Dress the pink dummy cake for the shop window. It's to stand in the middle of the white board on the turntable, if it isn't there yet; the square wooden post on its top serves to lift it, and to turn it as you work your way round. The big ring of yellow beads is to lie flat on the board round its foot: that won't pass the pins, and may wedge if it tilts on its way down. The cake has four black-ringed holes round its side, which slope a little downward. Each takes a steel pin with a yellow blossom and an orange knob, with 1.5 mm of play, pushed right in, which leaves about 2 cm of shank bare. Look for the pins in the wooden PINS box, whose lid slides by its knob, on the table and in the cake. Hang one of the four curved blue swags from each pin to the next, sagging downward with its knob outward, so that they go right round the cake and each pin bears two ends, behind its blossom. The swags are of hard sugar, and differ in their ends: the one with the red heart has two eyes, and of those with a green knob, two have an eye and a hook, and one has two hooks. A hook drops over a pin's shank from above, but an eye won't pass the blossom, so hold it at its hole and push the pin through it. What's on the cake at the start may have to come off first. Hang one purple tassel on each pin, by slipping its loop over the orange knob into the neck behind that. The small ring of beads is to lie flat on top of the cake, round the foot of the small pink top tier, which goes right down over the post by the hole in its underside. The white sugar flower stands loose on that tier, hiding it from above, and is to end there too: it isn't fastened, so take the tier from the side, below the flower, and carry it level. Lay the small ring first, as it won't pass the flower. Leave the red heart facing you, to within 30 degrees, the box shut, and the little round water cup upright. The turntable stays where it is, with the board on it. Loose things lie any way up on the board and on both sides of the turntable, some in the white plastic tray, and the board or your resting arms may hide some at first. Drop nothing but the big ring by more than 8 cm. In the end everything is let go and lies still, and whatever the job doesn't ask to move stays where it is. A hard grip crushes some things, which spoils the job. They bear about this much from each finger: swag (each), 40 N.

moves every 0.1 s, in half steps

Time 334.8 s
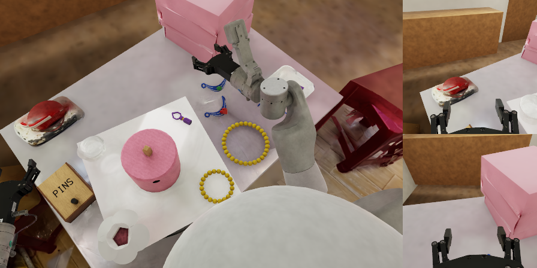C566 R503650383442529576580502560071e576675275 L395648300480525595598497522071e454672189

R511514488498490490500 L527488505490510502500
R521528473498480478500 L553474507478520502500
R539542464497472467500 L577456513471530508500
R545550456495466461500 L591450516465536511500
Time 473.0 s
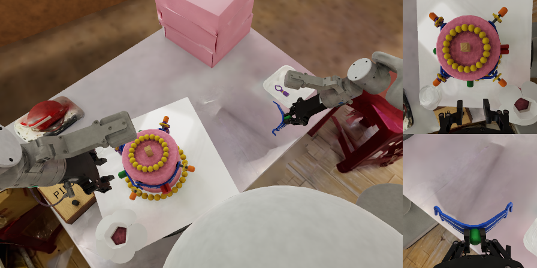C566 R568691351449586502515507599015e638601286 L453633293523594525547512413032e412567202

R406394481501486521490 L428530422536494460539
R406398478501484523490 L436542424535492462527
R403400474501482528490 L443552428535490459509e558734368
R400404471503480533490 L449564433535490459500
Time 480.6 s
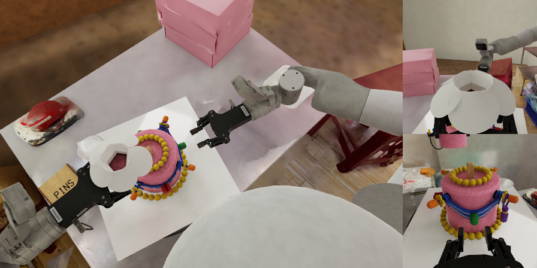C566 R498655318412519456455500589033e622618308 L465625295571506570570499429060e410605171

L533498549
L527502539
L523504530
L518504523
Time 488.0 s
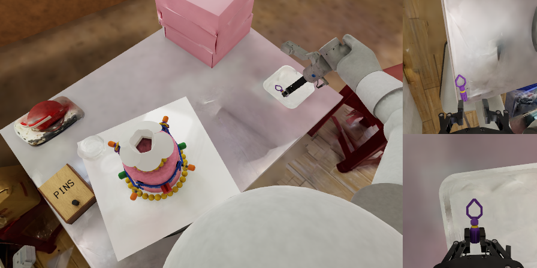C566 R582721395472595512577515562014e611626314 L432702233525595518571469563029e421592158

L523554456474486498500
L515536472482492500500
L507518486491496500500
L505506498
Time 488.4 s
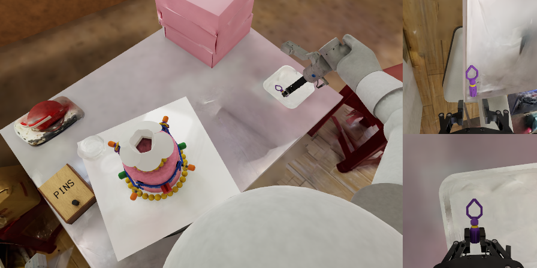C566 R582721395472595512577515562014e611626314 L434709228524597509567476570029e418594161

hold
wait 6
R501480498 L513516496503496499500
R501460498 L527532491506492497500
R488436498504498505490 L530542491505496496500
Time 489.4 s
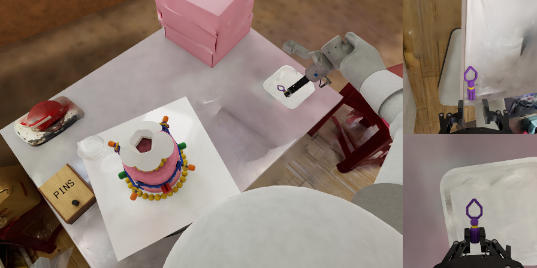C566 R583719393473596510578515561014e613625313 L437712228525596513565474572029e418594162

R477424492507496508490 L522546498
R454428458515492519490 L512536502
R433438429521490529490 L511524501
R437450404521486529490 L506520501
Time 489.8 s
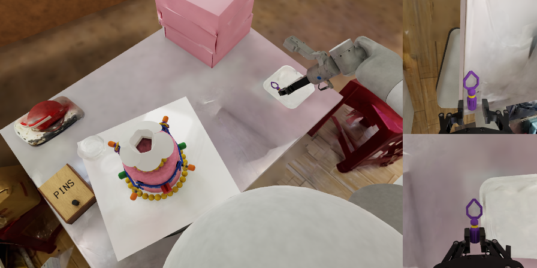C566 R571704384457588520571520567014e627615302 L440720228525596514564473572029e414598166

R437454400521486529490 L506518501
R435454399521488529490 L503510499498500499477
R434454398519488528490 L501502498498500499477
R433452400518486530490 L501500498500500500487
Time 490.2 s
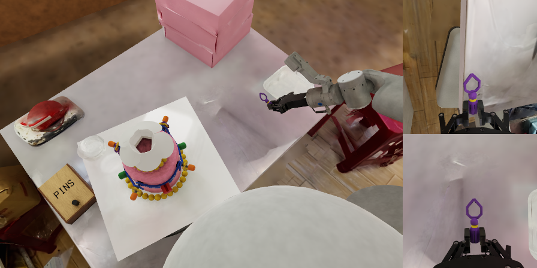C566 R557694364436572528560523577014e636601290 L440721228526596513564473572014e413600167

R430452401520486531490 L500500500500500500493
R429452402522488532490 L501500498500500500493
R426450400520488531490 L501500498500502500493
R426450400519488533490
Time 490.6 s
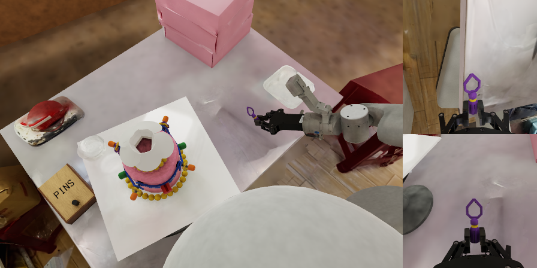C566 R544685347422553532549521585014e637594285 L440721228525596513564473572014e413600167

R425450402521486533490
R425452402519486533490e494506515
R421448400519488533490e493520521
R423452397517488532490
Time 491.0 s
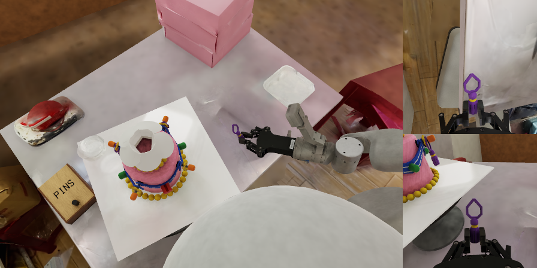C566 R527673325408525531535514593014e637596288 L440721228526596513564473572014e413600167

R422450399516486533490
R422448403517486536490
R422446403517488536490
R429452411516490531490
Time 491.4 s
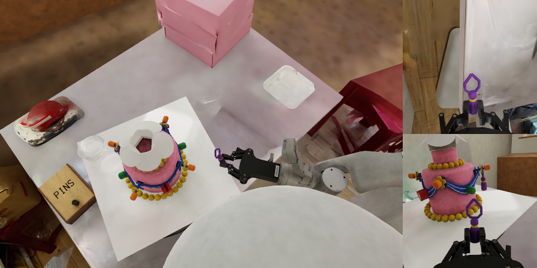C566 R512664306403499524523506597014e635609292 L440721228526596513564473572014e413600167

R437454422514490530490
R453466446509492522490
R468476466506496514490
R483486485503498506490
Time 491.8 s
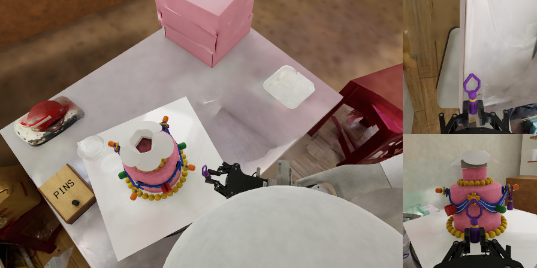C566 R504659295403486519518502598014e632620294 L440721228526596513564473572014e413600167

R493492496
R497492501
R497492501
R497492501
R497492501
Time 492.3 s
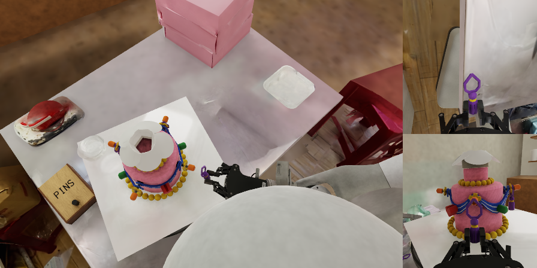C566 R504659295403486518518502598014e632621294 L440721228526596513564473571014e413600167

R497492501
R497494501
hold
hold
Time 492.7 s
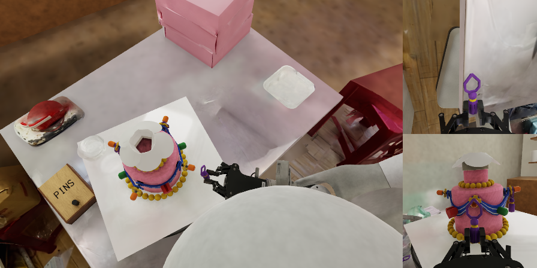C566 R504658295403485518518502598014e631621295 L440721228526596513564473571014e413599166

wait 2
R489496503 L500480500
R478492507502500496490 L500460500
R479492505 L493442510508502502490
R484494505 L492432516512506502490
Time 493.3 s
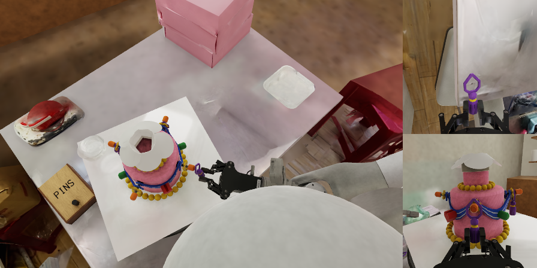C566 R500657296403486518518501598014e631622295 L441713228527595515566471570014e418595162

R484500505 L485432524528514503490
R484502505 L482436535541522503490
R484502505 L481438533544522502490
R484502505 L481440537546524502490
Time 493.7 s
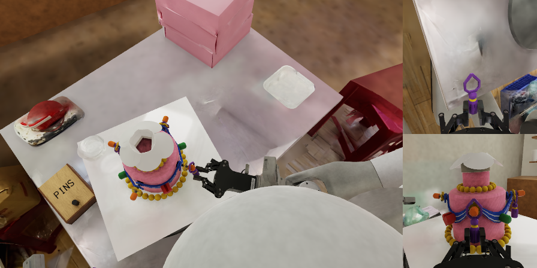C566 R497657297403486518518501598014e629625296 L439700235529589535575456550014e426587155

R483504507 L482440538548522503490e529468488
R483504507 L484440539549520505490e521472495
R491508504 L492440537547520509490
R499512502 L499438540547520509490
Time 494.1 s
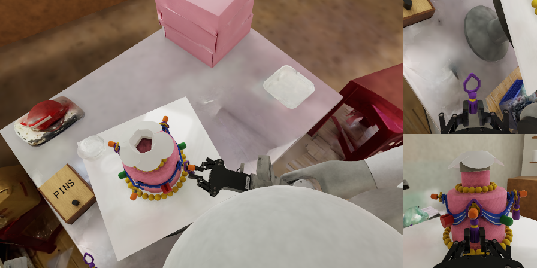C566 R495657298403486518518501598014e628627297 L437687244535572559582446517014e431583152

R502512501501500498518 L508434545548518511490
R503510499499500497518 L513434549550516512490
R503506499499500497514 L522434552552516513490e494504503
R503506499 L529438553551514515490e481508510
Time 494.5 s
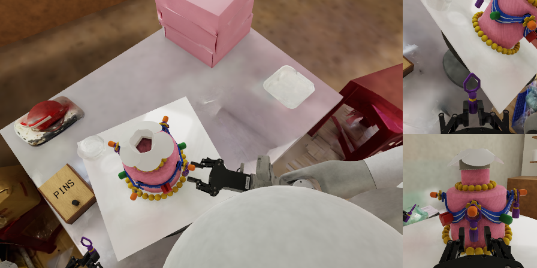C566 R495658298403486518518501598030e628628297 L440671255538547580588456483014e432584151

R501504498 L545450553549516514490
R501504498 L551456554549516514490
L559460555551518515490
L567466557550518517490
